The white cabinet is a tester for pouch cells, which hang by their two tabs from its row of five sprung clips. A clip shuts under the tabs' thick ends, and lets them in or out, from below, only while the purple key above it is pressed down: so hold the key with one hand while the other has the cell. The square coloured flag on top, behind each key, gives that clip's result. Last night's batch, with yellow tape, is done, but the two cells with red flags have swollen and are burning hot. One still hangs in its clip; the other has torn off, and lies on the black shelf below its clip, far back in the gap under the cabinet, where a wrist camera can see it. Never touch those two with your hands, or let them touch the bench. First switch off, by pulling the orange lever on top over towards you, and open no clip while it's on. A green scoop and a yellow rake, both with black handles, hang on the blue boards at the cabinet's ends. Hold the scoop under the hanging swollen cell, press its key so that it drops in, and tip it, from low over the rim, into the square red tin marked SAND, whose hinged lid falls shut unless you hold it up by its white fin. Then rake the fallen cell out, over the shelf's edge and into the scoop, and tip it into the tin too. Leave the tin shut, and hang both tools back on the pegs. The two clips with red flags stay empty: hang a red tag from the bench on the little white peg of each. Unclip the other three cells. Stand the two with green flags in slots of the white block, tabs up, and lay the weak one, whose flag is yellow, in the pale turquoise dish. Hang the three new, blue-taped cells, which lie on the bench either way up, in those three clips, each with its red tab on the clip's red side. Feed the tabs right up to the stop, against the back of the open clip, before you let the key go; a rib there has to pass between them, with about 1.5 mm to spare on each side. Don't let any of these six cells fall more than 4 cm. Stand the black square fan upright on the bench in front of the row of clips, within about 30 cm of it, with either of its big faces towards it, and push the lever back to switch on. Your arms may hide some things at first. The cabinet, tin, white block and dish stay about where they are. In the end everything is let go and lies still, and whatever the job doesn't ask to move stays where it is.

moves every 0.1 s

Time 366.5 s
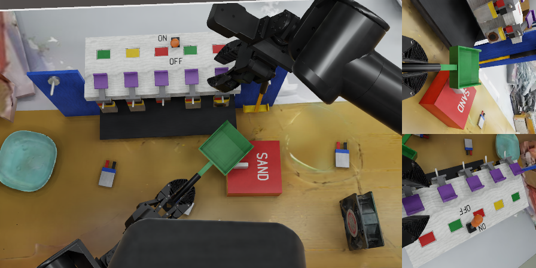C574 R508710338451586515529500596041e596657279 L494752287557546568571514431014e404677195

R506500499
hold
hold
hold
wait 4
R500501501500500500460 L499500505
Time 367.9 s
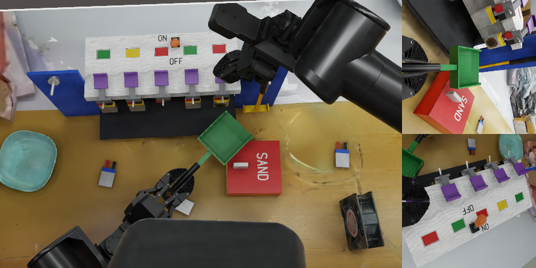C574 R509711337452587514528500596000e597656279 L493751294557547568571513431014e405679198

R500503501e502495503 L497499514
R500503501e502494503 L498500514
R501501503 L498500515
R500501502 L497500514
L497500509
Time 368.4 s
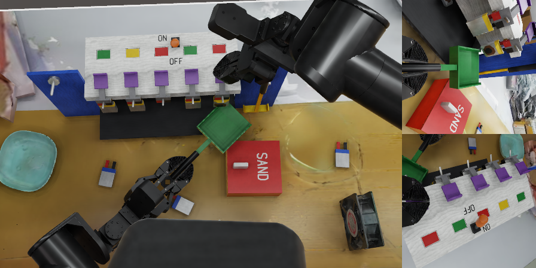C574 R509712338452587514528500596000e597655279 L493751301557547568571513431014e406680201

L498500508
L499500508
L498499509499500500490
Re502494503 L498497507
Re502493503 L499495507
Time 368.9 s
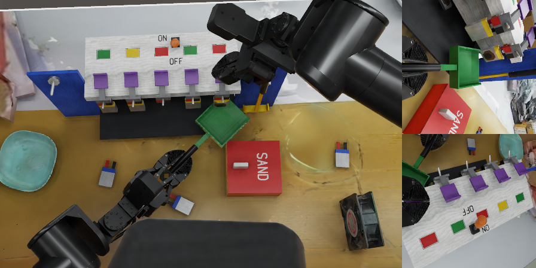C574 R508712338452586514528500596000e598654280 L492751304557548567571513431014e406681203

R502499502 L500494505
L499494503
L500493501
L500493500
L500494499
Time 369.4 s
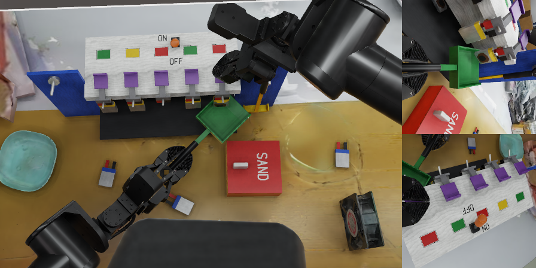C574 R508712338452587514528500596000e598653280 L492748305557547567571513431014e405681204

L500497499
L499497500
Re502494502 L499496500
Re502493503 L499495500
R501500502 L500495499
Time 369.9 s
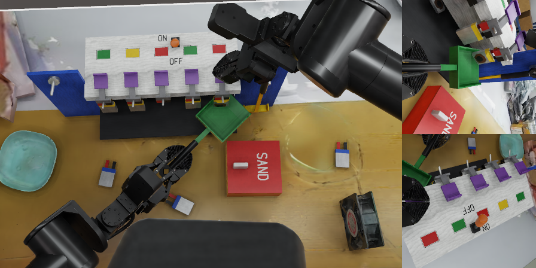C574 R509712338452587514528500596000e599652280 L492746305557547567571513431014e405680204

L500496499
L500497499
L499497500
L499496500
L499495500
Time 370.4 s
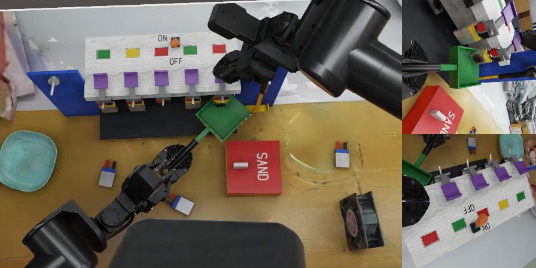C574 R509712338452587514528500596000e599652280 L492745305557547567571513431014e404680203

L500495499
Re502494502 L500496499
Re502494502 L500497499
R502500501
hold
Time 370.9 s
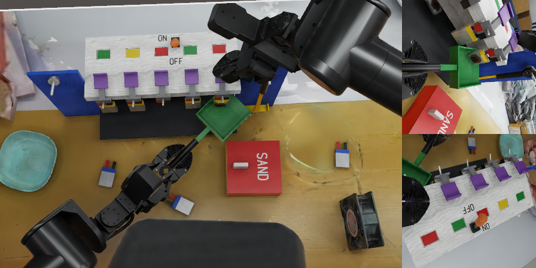C574 R509712338452587514528500596000e599650281 L492743305557547567571513431014e404679203

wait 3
R500504501
R499507502
R500507501
R500507501
R500509501
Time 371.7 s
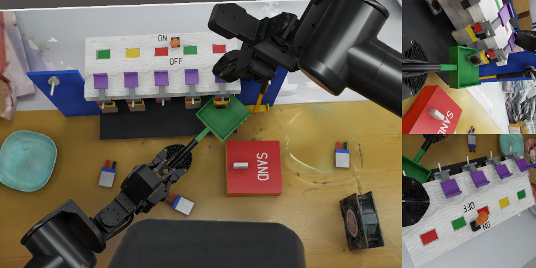C574 R508714339452586515528499596000e599651281 L492743305557547567571513431014e403679203

R500509501
R500509501
R500509500
R501509500
R501509499
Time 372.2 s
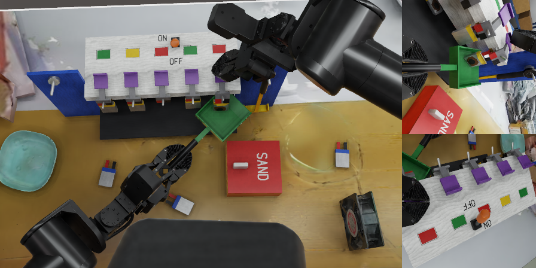C574 R508716341451586515528499596000e598651281 L492743305557548567571513431014e403679203

R502507498
R502506497
R502506497 L500502501
R502505497 L500503501
R502505497 L500505500501500500490
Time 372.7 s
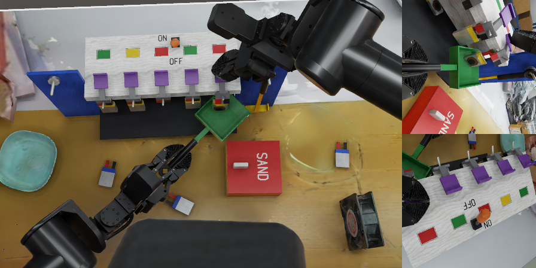C574 R508717341451586515528499596000e598651281 L492744305557547567571513431014e404679203

R502505497 L501503500
R502505497 L500504500501500501490
R502505497 L500504500
R502505497 L501505500501500500490
R502505497 L501504500
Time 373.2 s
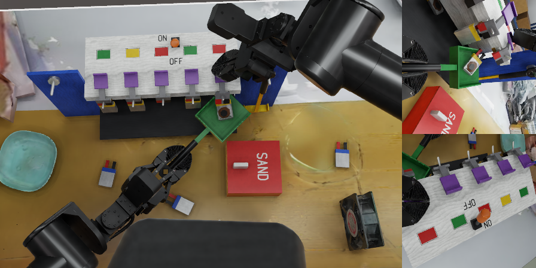C574 R508717341451586515528499596000e598651281 L492746305557546568571514431014e404680203

R502505497 L500504500501500500490
R502504497 L500504500502500500490
R502504497 L500505500
R502504497 L500505500
R502504497 L501502500
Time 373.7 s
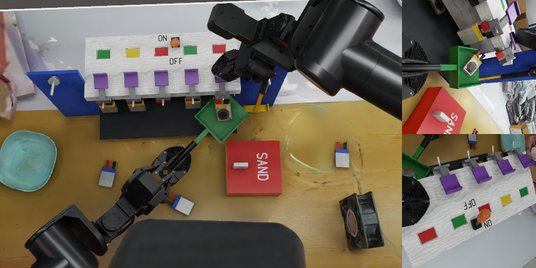C574 R508717341451586515528499596000e598652281 L492747305557545569571515432014e405680203

R502504497
R502504497
R502504497
R502504497
R502504497
R502504497
R502504497
R502504497
R502504497
R502504497
R502504497
R502504497
R502501496 L500501495
R502497494 L501501489
R502494493 L501502484
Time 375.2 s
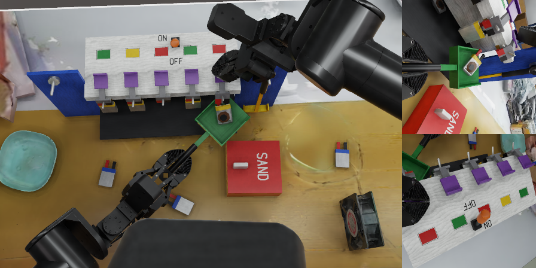C574 R508716340452586515528499596000e599651281 L492748303556545569571516432014e405680202

R502493493 L502500484
R501497495 L502500490
R501494498 L502500491
R501491498 L501499490
R501491498 L501500490
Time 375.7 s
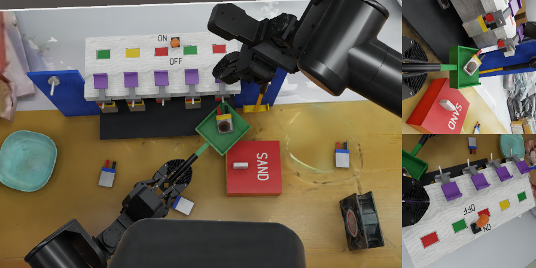C574 R509713338452587514528500596000e599650281 L492748297557545569571515432014e404678199

R500491500500500500530 L502499492
R500489502500500500530 L501499493
R499486503501500501525 L501499493
R499486505502500501510 L501500494
R499487506e502490504 L501499495
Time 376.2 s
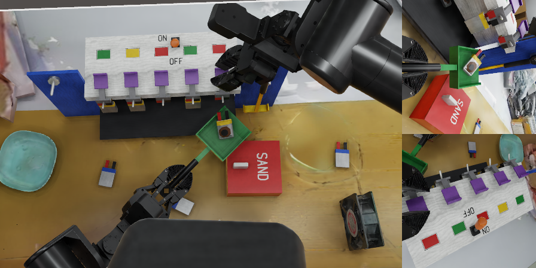C574 R509710337452587513528501596028e599649281 L492748295557545569571515432014e403677198

R500488506e502489505 L501499496
R500492504 L501498495
R499495503 L501497495
R498496502 L501497495
R498496502 L501497496
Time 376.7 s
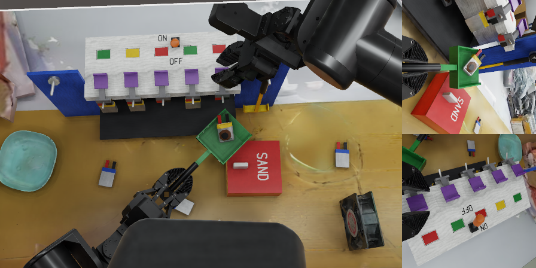C574 R509709337452587514528501596029e600647282 L493748293557545569571515432014e403677197

R499496502 L501497496
R499496502 L501497496
R499497502 L500497496
R499497502e501493503 L500496497
R499497502e501492503 L500496497
